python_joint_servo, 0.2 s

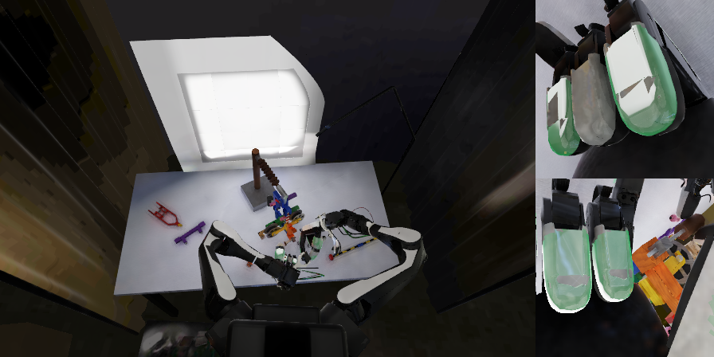R joints -36 -63 69 46 -29 -73, 281 -110 53, -70 69 -18, -60 -43 67, 49, tips 43 114 76, 49 39 82, 24 79 11, 36 79 -5, 51 78 -21. L joints 35 -106 42 53 89 138, 302 1 77, 94 32 -13, -12 -7 -99, 15, tips 22 -96 66, 22 -52 69, 16 -78 7, 32 -76 -5, 50 -74 -17. Camera -192 45 1306, 56 2 -83, 3 -100 0
right.servo_j([-0.625, -1.105, 1.200, 0.804, -0.510, -1.269])
right.gripper.move(0.049)
right.move_thumb(0.043, 0.114, 0.076)
right.move_index(0.049, 0.039, 0.082)
right.move_middle(0.024, 0.079, 0.011)
right.move_ring(0.036, 0.079, -0.005)
right.move_little(0.051, 0.078, -0.021)
left.servo_j([0.611, -1.852, 0.736, 0.923, 1.551, 2.414])
left.gripper.move(0.015)
left.move_thumb(0.022, -0.096, 0.066)
left.move_index(0.022, -0.052, 0.069)
left.move_middle(0.016, -0.078, 0.007)
left.move_ring(0.032, -0.076, -0.005)
left.move_little(0.050, -0.074, -0.017)

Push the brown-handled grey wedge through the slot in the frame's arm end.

right.gripper.move(0.055)
right.move_thumb(0.043, 0.113, 0.076)
left.servo_j([0.599, -1.866, 0.756, 0.911, 1.549, 2.423])
left.gripper.move(0.000)
left.move_thumb(0.022, -0.097, 0.066)
